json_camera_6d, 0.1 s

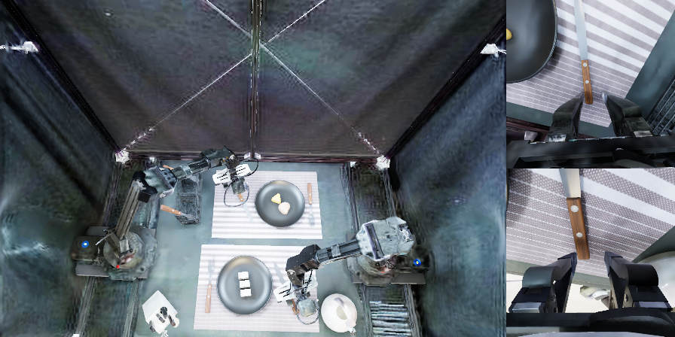R 158 484 1105, 14 80 58, 94 -29 17, 32. L -82 78 1310, 5 62 78, -93 32 -20, 33. Camera 1238, 2 -44 -90
{"right": {"position": [0.158, 0.484, 1.105], "rotation": [-0.311, -0.523, 0.794, 0.940, -0.295, 0.174], "gripper": 0.032}, "left": {"position": [-0.082, 0.078, 1.310], "rotation": [0.374, 0.717, -0.588, -0.926, 0.320, -0.198], "gripper": 0.033}}

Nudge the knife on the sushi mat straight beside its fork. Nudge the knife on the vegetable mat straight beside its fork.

{"right": {"position": [0.174, 0.477, 1.101], "rotation": [-0.210, -0.580, 0.787, 0.975, -0.183, 0.126], "gripper": 0.000}, "left": {"position": [-0.098, 0.074, 1.297], "rotation": [0.243, 0.745, -0.621, -0.969, 0.214, -0.122], "gripper": 0.000}}
